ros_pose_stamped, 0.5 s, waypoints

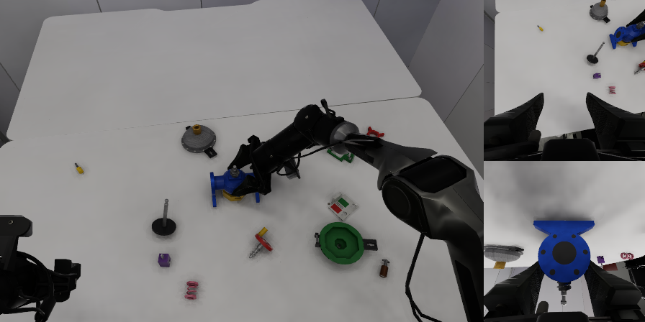R 441 10 51, -3 70 -72, -100 -3 0, 60. L 221 318 173, 49 -6 -87, -11 -99 0, 72. Camera 14 44 688, 60 -6 -80, -10 -99 0
right_pose: {position: {x: 0.4414, y: 0.0095, z: 0.0512}, orientation: {x: -0.665, y: 0.646, z: 0.271, w: 0.260}}
right_gripper: {position: 0.0598}
left_pose: {position: {x: 0.2214, y: 0.3180, z: 0.1732}, orientation: {x: 0.965, y: -0.053, z: 0.256, w: 0.016}}
left_gripper: {position: 0.0721}

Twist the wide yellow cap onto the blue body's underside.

right_pose: {position: {x: 0.4413, y: 0.0100, z: 0.0456}, orientation: {x: -0.667, y: 0.643, z: 0.274, w: 0.258}}
right_gripper: {position: 0.0192}
left_pose: {position: {x: 0.2212, y: 0.3178, z: 0.1731}, orientation: {x: 0.965, y: -0.054, z: 0.256, w: 0.016}}
left_gripper: {position: 0.0728}
